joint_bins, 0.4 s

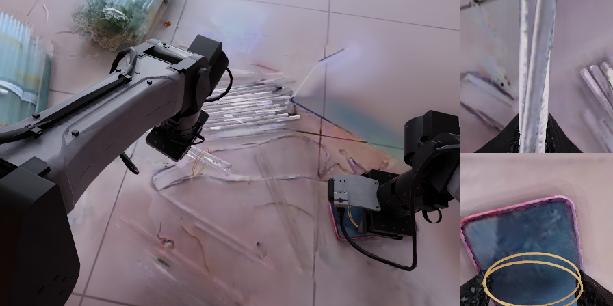R joints -17 92 52 -51 -5 -96, 245 -278 30, 0 8 -100, 98 -19 -1, 61. L joints -26 120 95 -63 -13 -85, 385 78 58, 12 19 -97, 86 -52 1, 14. Camera 122 -7 581, 42 -3 -91, -3 -100 2

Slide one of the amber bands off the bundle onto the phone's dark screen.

128 128 128 128 128 128 147 128 128 127 129 129 130 34
